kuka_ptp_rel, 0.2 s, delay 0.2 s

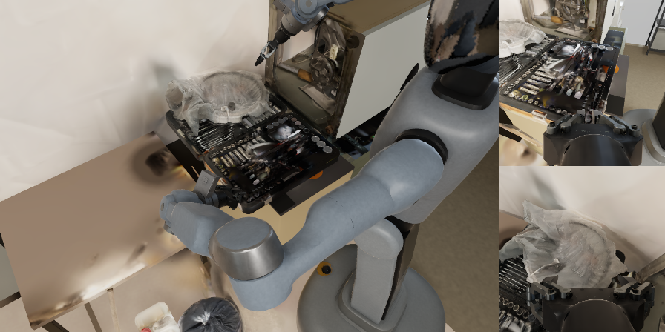R joints -108 -54 66 91 147 -28 24, 656 -213 224, 54 9 -84, 14 -99 -1, 103. L joints -41 -17 103 -91 -55 -15 56, 396 230 67, 2 -79 -61, -100 -3 0, 14. Camera -38 734 941, 42 -52 -75, -78 -62 -1

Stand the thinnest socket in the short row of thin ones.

L: PTP_REL {A1 -0.03, A2 0.05, A3 0.00, A4 0.00, A5 0.01, A6 -0.01, A7 0.05}
L: GRIP(14.8)
